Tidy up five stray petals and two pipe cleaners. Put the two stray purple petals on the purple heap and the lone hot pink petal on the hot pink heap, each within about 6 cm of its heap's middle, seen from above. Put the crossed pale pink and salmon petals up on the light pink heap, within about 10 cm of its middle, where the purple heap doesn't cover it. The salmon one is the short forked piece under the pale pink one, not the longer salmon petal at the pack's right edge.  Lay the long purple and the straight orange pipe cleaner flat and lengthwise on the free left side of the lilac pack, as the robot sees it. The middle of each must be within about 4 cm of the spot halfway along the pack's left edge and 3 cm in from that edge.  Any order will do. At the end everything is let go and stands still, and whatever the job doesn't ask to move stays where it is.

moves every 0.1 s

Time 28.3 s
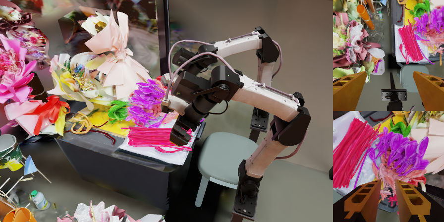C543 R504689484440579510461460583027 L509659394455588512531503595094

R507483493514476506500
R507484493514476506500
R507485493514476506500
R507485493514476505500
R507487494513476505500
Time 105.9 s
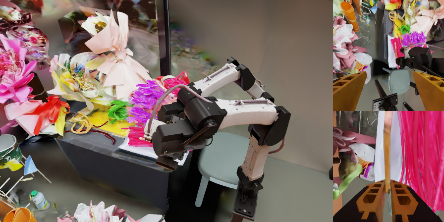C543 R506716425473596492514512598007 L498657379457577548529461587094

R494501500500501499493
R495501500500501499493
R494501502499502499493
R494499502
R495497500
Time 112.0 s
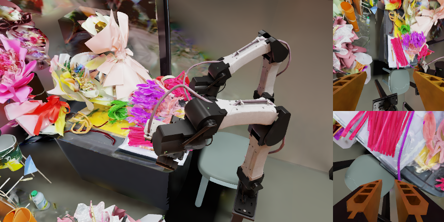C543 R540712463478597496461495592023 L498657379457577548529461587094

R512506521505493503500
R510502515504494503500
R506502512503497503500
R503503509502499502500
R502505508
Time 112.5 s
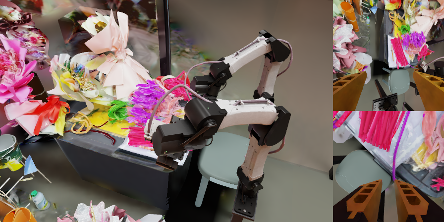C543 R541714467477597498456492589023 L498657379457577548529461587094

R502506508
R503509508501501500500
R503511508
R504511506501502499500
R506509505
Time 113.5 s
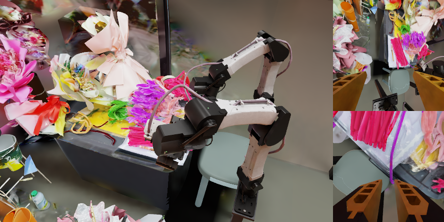C543 R541717470477597498457492590023 L498657379457577548529461587094

R502501502
hold
R500498501
R500497500
R500497500
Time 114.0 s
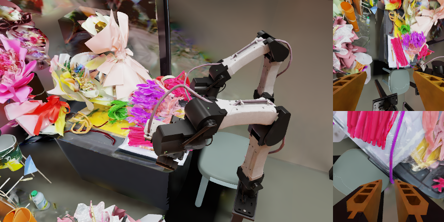C543 R541718470477597499457491590023 L498657379457577548529461587094

R499497500
R500497500
R499498500
R500498500
hold
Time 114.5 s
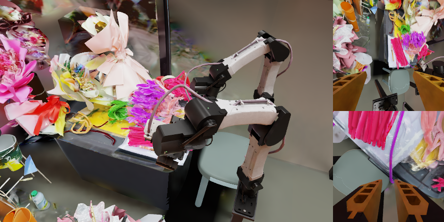C543 R541717470477597499458491590023 L498657379457577548529461587094

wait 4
R497508502
R495515504501501500500
R497514504
R499517503502500497500
R498520502502500497500
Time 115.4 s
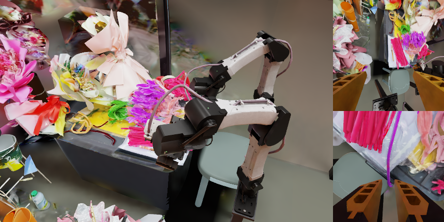C543 R539719471473596499459490591023 L498657379457577548529461587094

R500519501502500497500
R502519501501500496500
R500517501501499497500
R500518500501499497500
R501519500501499496500
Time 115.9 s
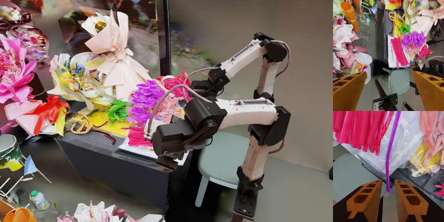C543 R538723471473596499460489591023 L498657379457577548529461587094

R501518500501499496500
R501518500501499496500
R501516500501499496500
R502514500501499496500
R503512500501499497500
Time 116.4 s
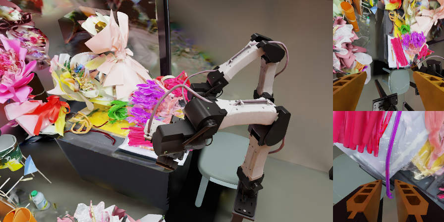C543 R537726471473596499460489591023 L498657379457577548529461587094

R502510500501499497500
R503510500501499497500
R502509500501499497500
R502509500501499497500
R502507500
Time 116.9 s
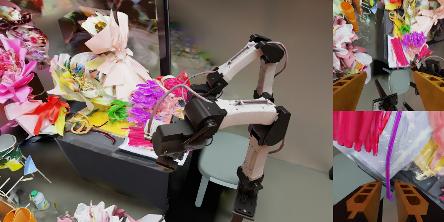C543 R538728471475597500459490591023 L498657379457577548529461587094

R501504500
hold
hold
hold
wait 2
R500500500500500500476
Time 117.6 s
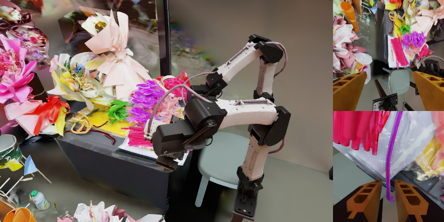C543 R538728471476597500459490591017 L498657379457577548529461587094

R500500500500500500476
R500500500500500500489
R500500500500500500489
R500500500500500500489
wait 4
R499496500499500501490
R498491499499500503490
R510490503500500501490
R523489507500500499490
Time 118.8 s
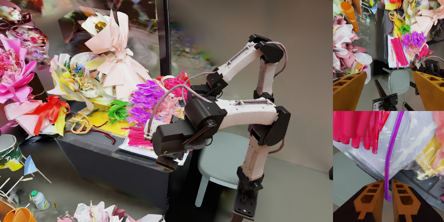C543 R540728471476597500459490590011 L498657379457577548529461587094

R532488508
R532487508499500499490
R530486508
R528486507
R520474504
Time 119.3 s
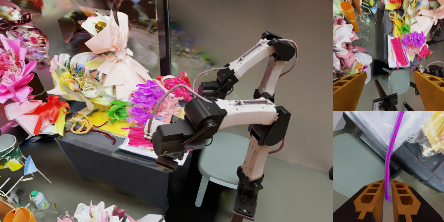C543 R553725475480598501458490590011 L498657379457577548529461587094

R513462500
R496451487499504506490
R478440474498507510490
R469451464498511513490
R469468463498515513490
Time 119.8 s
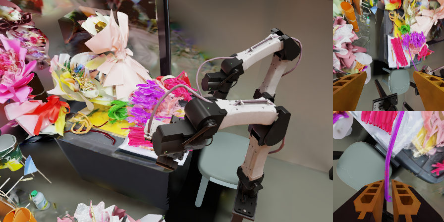C543 R552709468476597502461488591011 L498657379457577548529461587094

R473484465499518510490
R480489477499516508490
R477486476499517509490
R475484472500518510490
R473485467500517511490
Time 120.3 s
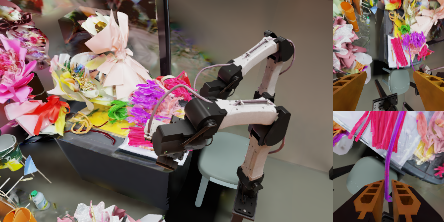C543 R545708457470595507474485595011 L498657379457577548529461587094

R473487467500518511490
R471486467500519511490
R471486467500518511490
R473490468499515511490
R473492467499512510490
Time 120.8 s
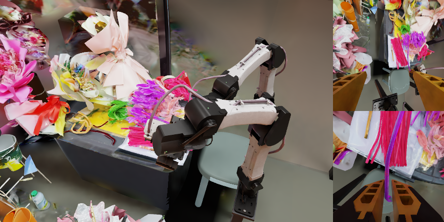C543 R536707442462592514491481598011 L498657379457577548529461587094

R472494465499510509490
R479493476499508507490
R481495476499505507490
R478496472499503507490
R474499464499502507490
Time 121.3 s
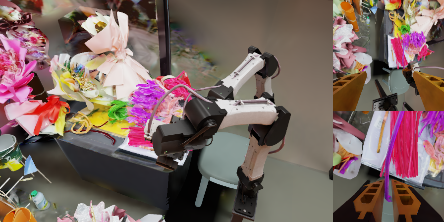C543 R527708431457589517498481598011 L498657379457577548529461587094

R482499474500502505490
R483500479500502504490
R481499481499503503490
R480500479499502503490
R484502481499502503490
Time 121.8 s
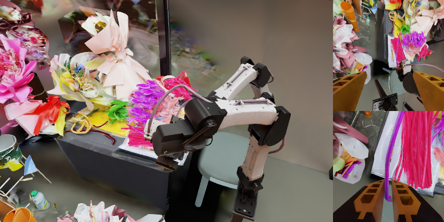C543 R519713421456588517499480598011 L498657379457577548529461587094

R487501484499502503490
R492496488499502503490
R494497494499502501490
R494498498499503500490
R494500499499503500490
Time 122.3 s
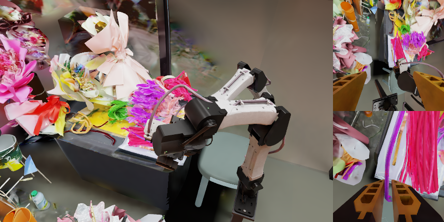C543 R517715418456588518499479598011 L498657379457577548529461587094

R494502500498503499490
R494501501498503499490
R493501502498504498490
R493499502498504499490
R494498500497503500490
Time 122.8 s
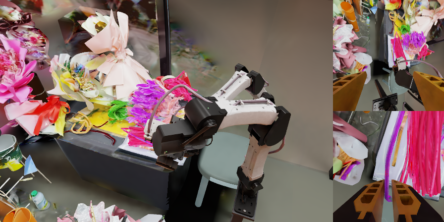C543 R516718419459589519499478598011 L498657379457577548529461587094

R496496498497503501490
R496495498497502501490
R496495498497502501490
R496495498497502501490
R496495499498502501490
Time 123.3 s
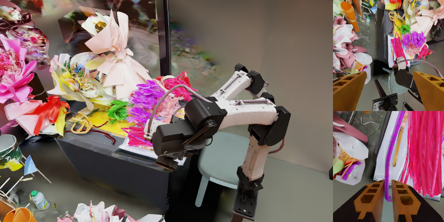C543 R515717418459589518500480598011 L498657379457577548529461587094

R498496499
R499499500
hold
hold
hold
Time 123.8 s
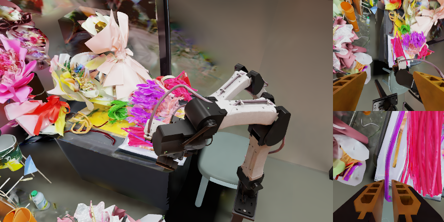C543 R515717418459589518501481598011 L498657379457577548529461587094

hold
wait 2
R500506500499500498490
R500512499499500495490
R500511499499500495490
R501511498498499495490
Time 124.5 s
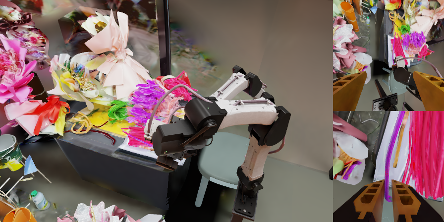C543 R515720418463591518501481598011 L498657379457577548529461587094

R501509497498499496490
R500508496498499496490
R501508497499499496490
R501509498499499496490
R501508498499499496490
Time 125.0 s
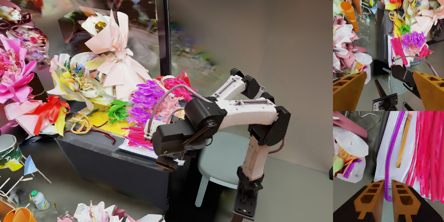C543 R515723418468593517500483598011 L498657379457577548529461587094

R500509498498499496490
R500508498498499496490
R501505498499498497490
R501502498
R501500498500498500514
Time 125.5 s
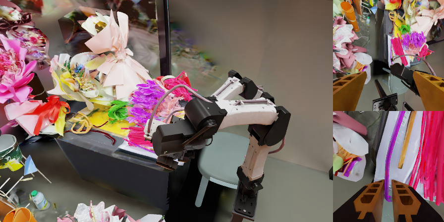C543 R515725417471594515500484599012 L498657379457577548529461587094

R501500499500498500513
R501500499500498500510
hold
hold
hold
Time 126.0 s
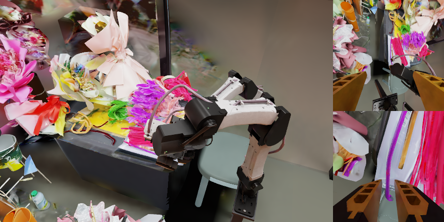C543 R515725417471594515499484599023 L498657379457577548529461587094

hold
hold
R502500501
hold
hold
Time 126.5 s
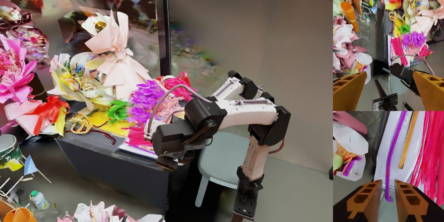C543 R515726417471595515499484599023 L498657379457577548529461587094

R500497499
R500497499
R500497499
R499497500
R499497500
R500497499
R500497499
R500498500
R499497500
R499498500
R500497500
R500497499
R500497500
R499497500
R500498500
R500498500
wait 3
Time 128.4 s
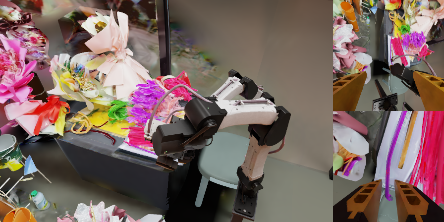C543 R515725417471594515499484599023 L498657379457577548529461587094

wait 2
R501491496499499501500
R502480491497498503500
R506472493497500503500
R510469495
R512464504500504505536
R512462512501507509536
